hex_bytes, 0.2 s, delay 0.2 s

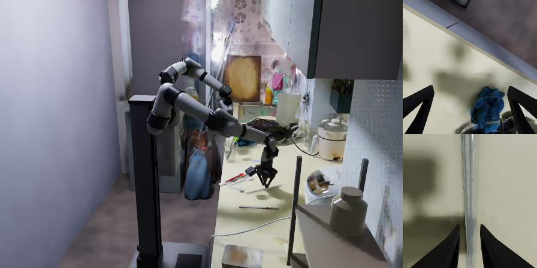R 316 854 1610, 1 100 1, -40 0 92, 23. L 162 761 2111, 0 100 1, -41 -1 91, 89. Base. Camera 882, 0 34 94, 100 0 0

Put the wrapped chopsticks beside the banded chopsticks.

82B7C483D82381C80CB94800800800800800800000800800800
